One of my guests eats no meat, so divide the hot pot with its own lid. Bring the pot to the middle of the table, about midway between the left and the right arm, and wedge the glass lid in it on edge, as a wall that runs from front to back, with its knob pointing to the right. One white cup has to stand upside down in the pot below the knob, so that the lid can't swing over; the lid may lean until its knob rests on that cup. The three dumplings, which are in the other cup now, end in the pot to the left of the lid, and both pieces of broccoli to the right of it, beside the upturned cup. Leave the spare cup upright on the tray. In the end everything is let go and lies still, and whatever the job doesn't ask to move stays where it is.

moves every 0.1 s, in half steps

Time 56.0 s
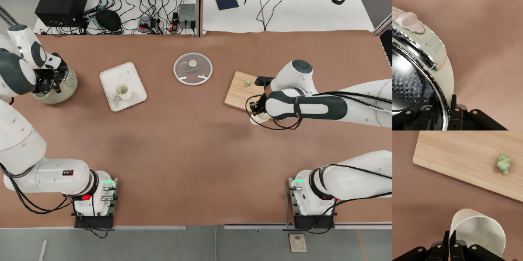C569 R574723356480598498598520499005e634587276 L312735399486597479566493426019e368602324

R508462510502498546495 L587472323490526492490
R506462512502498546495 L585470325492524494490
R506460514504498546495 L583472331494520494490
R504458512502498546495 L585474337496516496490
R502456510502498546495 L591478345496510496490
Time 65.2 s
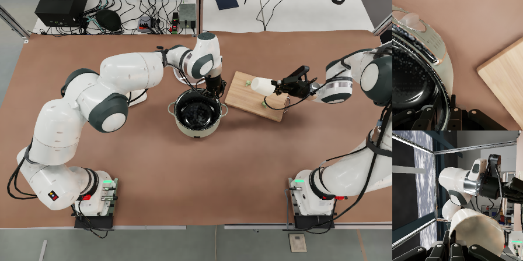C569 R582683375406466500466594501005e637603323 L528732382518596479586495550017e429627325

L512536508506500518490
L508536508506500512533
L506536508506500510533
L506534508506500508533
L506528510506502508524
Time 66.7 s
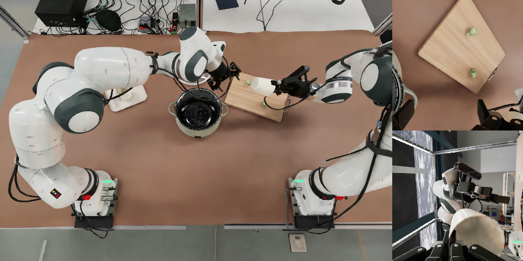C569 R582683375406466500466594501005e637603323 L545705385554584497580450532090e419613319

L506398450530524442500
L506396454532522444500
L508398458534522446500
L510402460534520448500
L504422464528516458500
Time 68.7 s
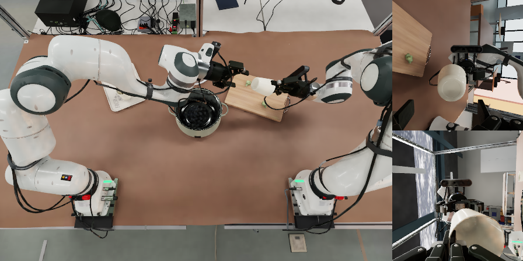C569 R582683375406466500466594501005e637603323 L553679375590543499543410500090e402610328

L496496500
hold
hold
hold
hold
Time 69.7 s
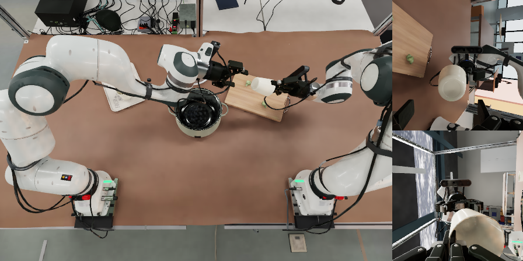C569 R582683375406466500466594501005e637603323 L553679375590543500543410500090e402609327

L524506496
L546512496
L576524495
L602532501
L608540507
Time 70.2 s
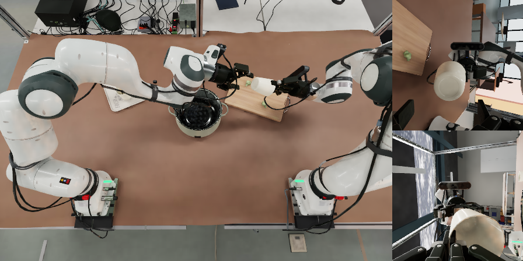C569 R582683375406466500466594501005e637603323 L560680372590544499544410500090e407611326

L604546515
L586546523
L568540527
L548530528
L534522524
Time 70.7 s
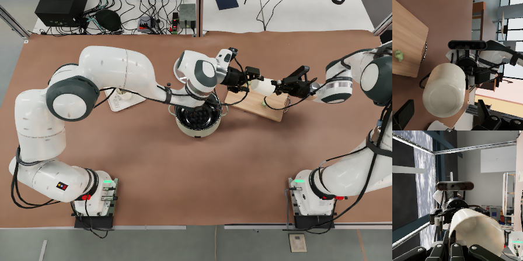C569 R582683375406466500466594501005e637603323 L570685372590544499544410501090e417618328

L524516520
L520516516
L520516514504500500460
L520518514502500500460
L518518512502500500460
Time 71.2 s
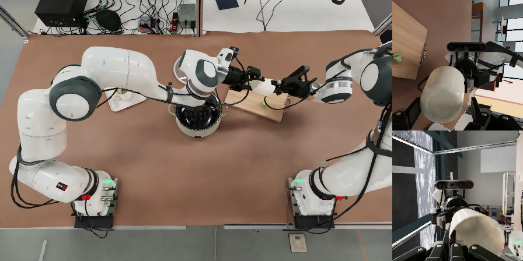C569 R582683375406466500466594501005e637603323 L571685373590544499544410500073e418619328

L514516510502500500460
R496498496 L514504504500500498460
R492496494 L510502500500500498460
R490496494 L508502498500500498460
R490496492 L508502498
R490496492 L508502498
R490496492 L508502498
R488496492 L508502498
R488496492 L508502498
R488496492 L508502498
R488496492 L508502498
R488496492 L506502498
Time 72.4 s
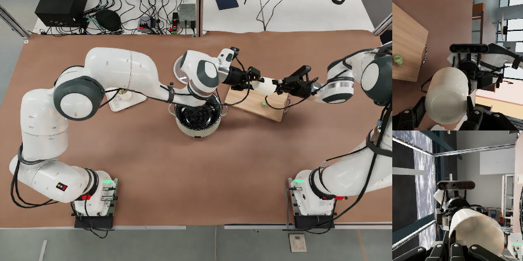C569 R584683376406467501467594501005e637603323 L572687375590544499544410500060e419621329

R488496492502496502539 L506502498
R488496492502496502539 L506502498
R510504492502496502539 L488492498
R542516496502498502526 L466482498
R564534511498504488513 L436474499504506504490
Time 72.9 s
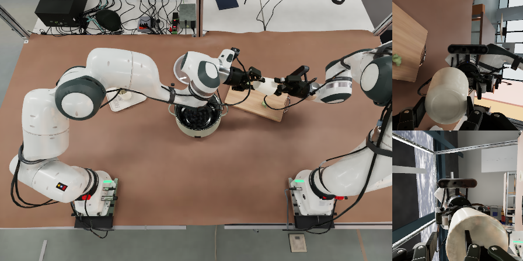C569 R582683375406465500465594500044e637603323 L573687375590543500543410501060e419622330

R578554523492506476500 L412472497508512510490
R560568538486510458500 L396492487514524526490
R534570546480512446500 L386508475522534538490
R510562546477512438500 L378522473524538548490
R496548546477512434500 L376528475524538554490
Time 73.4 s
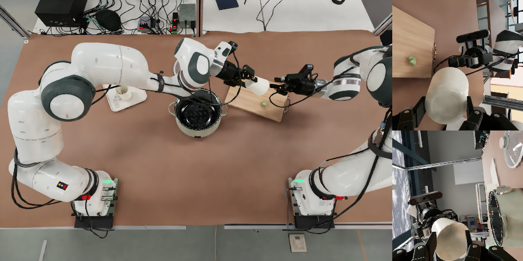C569 R589696385401493510492599491044e638600319 L563686375583555491553417482060e414615326

R490540542477514434518 L376530475524538554490
R490538540477516436518 L378530477524538554490
R496542536477518436517 L380528481524538552490
R498548536477518436500 L380528483524536552490
R500554534475516436500 L382524487524536552490
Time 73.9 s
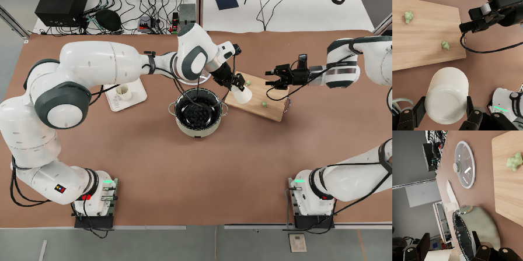C569 R584705396409536519531591474062e637592303 L548694372558580484566442452060e413609320

R500556536475514436500 L384518491524536552490
R502556544477514434500 L386514493524536552490
R502554556477514434500 L386512495524536550490
R501554562477514434500 L384512497524534550490
R501558566477514434500 L384512497524534550490
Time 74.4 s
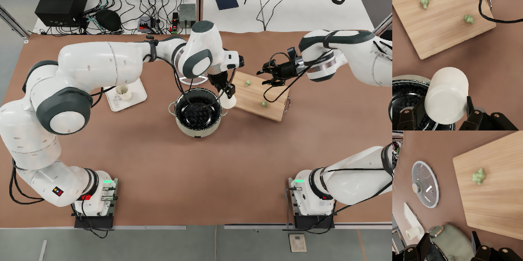C569 R581713402433572518560566454062e632591300 L534701370529595489563473427060e416608317

R503566572477514434500 L384510497522534550490
R505578578477514432500 L386506499522534548490
R505584582477514432500 L398498501516528540490
R505586586477514430500 L408492505512522532490
R509582588479514432500 L422486507506512522490
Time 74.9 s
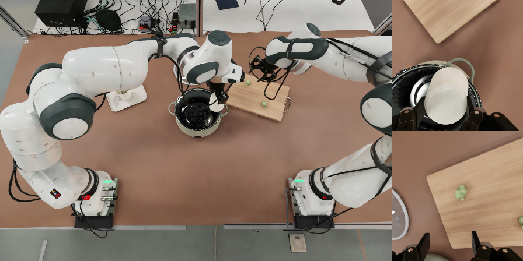C569 R577722410468594509573531439062e621597307 L525705368506600499551496414060e418608314

R513578586477514432500 L430482509504506516490
R519566576482510444500 L436478509502502512490
R525554568486506452500 L438478509500500512490
R530540554494502466500 L440478506500500512490
R536526540496500476500 L440478506500500510490
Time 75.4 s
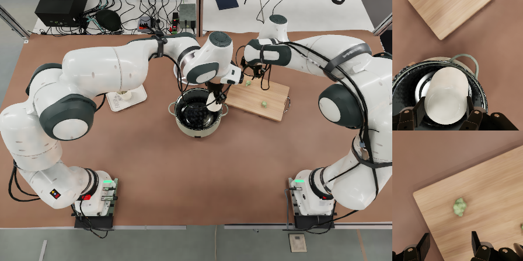C569 R573731419493600501573506432062e607607317 L522706369503600500549499413060e418608313

R538514528498498482500 L450476504500500508490
R540508520498498486500 L464480500
R538506518500496486500 L478488494
R538508516500496486500 L492498492
R530508514500498490500 L500504492
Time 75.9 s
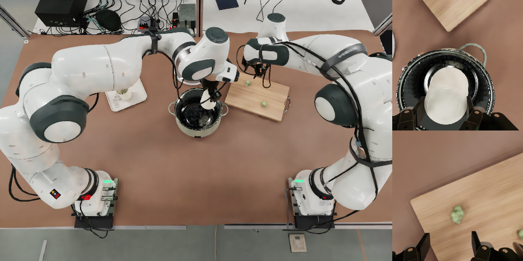C569 R577731421497600500574502432062e606609318 L516702370499600501549501413060e416605311

R516510510500498492500 L504508496
R506508506 L508506498
R500504504 L510502500
L512502502
L512502502
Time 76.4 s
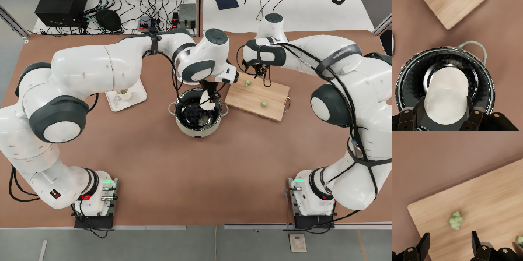C569 R578733422500600500574500433062e605610319 L515703369498600501549501413060e415605311

R502496498 L512502502
R502496498 L510502502
R500498496 L508502502
R500498496 L506502502
R500498496 L506502502
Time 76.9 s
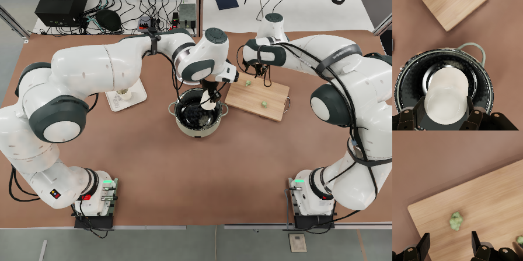C569 R578733422500600500574500433062e605610319 L516702369500600500549500413060e415605311

R500498496 L506502502
R500498496 L506502500
R500498496 L504500500
R500498496 L504500500
R500498496
R500498496
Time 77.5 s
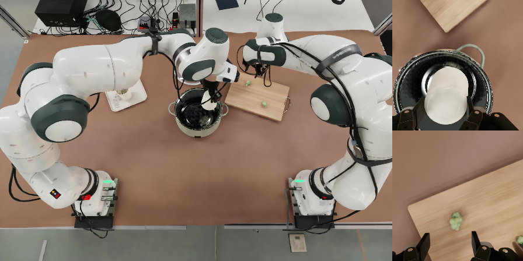C569 R578733422500600500574500433062e605610319 L517703369500600500549500413060e416605312

R500498496
R500498496
R500498496
R500498496 L494520492500500496490
R500498496 L490540486500500490490
R500502496500508502500 L488576484500500490490
R502506496500514502500 L480602482500500492490
R502514496500530502500 L480612484
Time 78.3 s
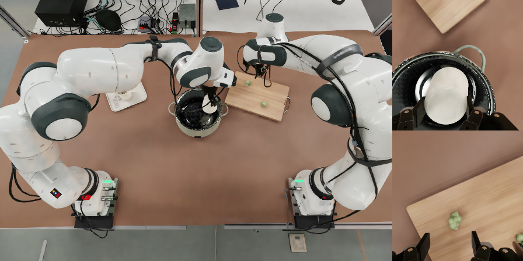C569 R579733421500600500571500430062e605610319 L517713368505600499549497413060e416606313

R502520498500542502500 L484612488
R502532500502552502500 L488590492
R502542504502556502500 L490568498
R498572508504542502500 L490550502
R496598512504526502500 L488540504506500502490
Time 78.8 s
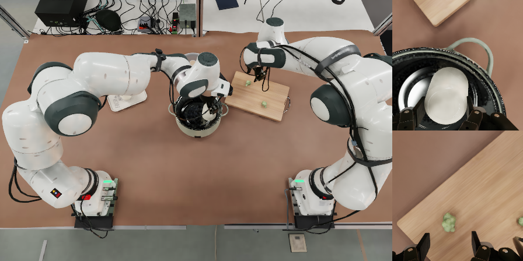C569 R580738419501600498549498413062e604611319 L517728366506600497549494413060e418610317

R496604516504514502500 L486534504508500502490
R494600518504508502500 L486534504508500502490
R492580522504506502500 L486524504508500504490
R490562522504504504500 L486516504508500504490
R490540524504504504500 L490512504510502502490
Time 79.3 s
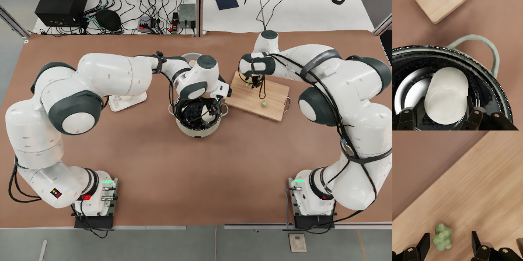C569 R581751418502600499546498411062e600616323 L517732366507600496550493414060e419611318

R490526526502504506500 L490510504510502502490
R490520526502504506500 L490510504510502502490
R490518526502502506500 L490510504510502502490
R490518526502502506460 L492508502508500502515
R488518526502502506460 L496504500506498502515
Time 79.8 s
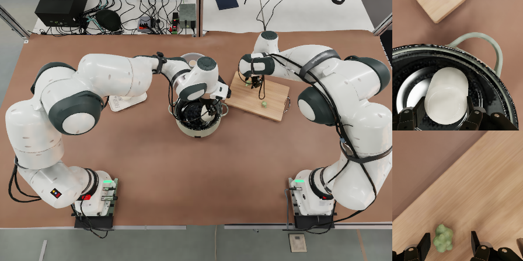C569 R580751418502600499545498411061e600617323 L516733367506600498548495413060e419611318

R492518524502500504460 L496502500504498502515
R496516520502498502460 L496502500504498502511
R498512512502498500472 L494476500
R500512504502498500473 L494450500
R500486498500498500473 L494418502
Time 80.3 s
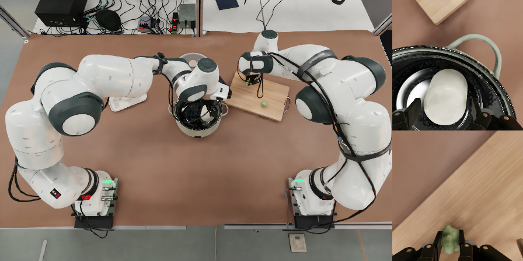C569 R579752422499600500545500411028e599619325 L517732367506600500549497413075e419610316

R500462496500498498473 L492392500
R492426490498494496490 L476370478502512514500
R484392484498488494490 L464358456502524526500
R476374470494478488490 L416386467504538536500
R470368458494472484490 L376418491504546542500
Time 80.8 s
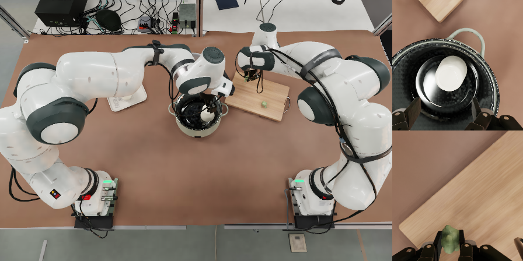C569 R575743423500600499551499414028e599617323 L511712364495600504539506408075e414603310

R464376448492468482490 L338456519504548544515
R464390446494466480490 L316482536504546544515
R462402446494464478490 L302494540502546544515
R462408448494464476490 L298492538502546544500
R458418446494464478490 L298486534502546544500
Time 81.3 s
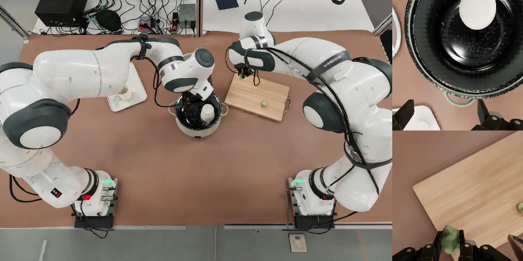C569 R563727415509599496568491428028e599612316 L481711373471595514508518402090e407597305

R454422448494466478490 L298482532504548544500
R452432446496468480490 L300480530504548544500
R448438446496470480490 L300480528504546544500
R446446448498472480490 L302480530504546542500
R444452450498474480490 L306482532504546542500
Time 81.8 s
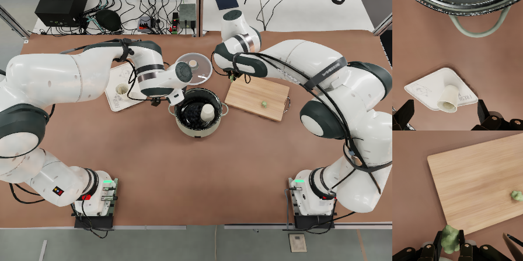C569 R548719406517598494580483443028e595612313 L446711382452582531475521405090e398592299

R444460454500476480490 L310492532504548542500
R442468458500476480490 L314500530504550544500
R442476460502478480490 L336528525502550544500
R440478462502478480490 L356552521502550546500
R440480464504480480490 L392586517502550546500
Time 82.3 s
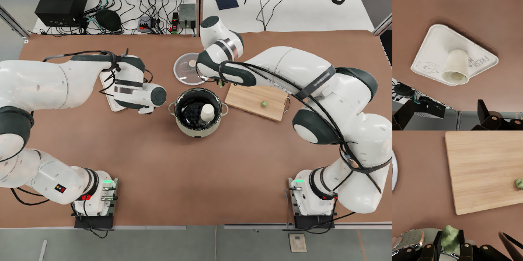C569 R532717395523597494587477456028e589616311 L415716390444564552441513420090e392590296

R438480467504480480490 L422614517504548546500
R438480469504482480490 L456618512502538538500
R436482469504482482490 L478614512502526532500
R436482471506484482490 L488572516502514522500
R436482471508484482490 L496532520502504514500
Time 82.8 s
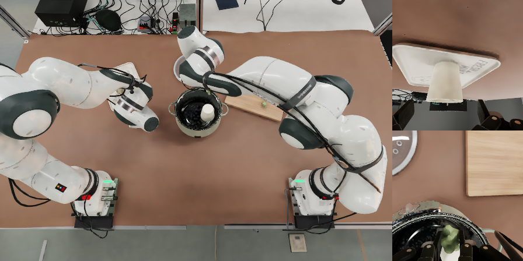C569 R516718386528596494590472467027e582624310 L407736390446553565423501436090e398595309

R440480474508484482490 L502500522504500508500
R446478478508486482490 L504480524506500506500
R468478494510490484490 L500476520506500506500
R490476506512496488490 L498478516506500506500
R506476514512498488490 L498484510504500506500
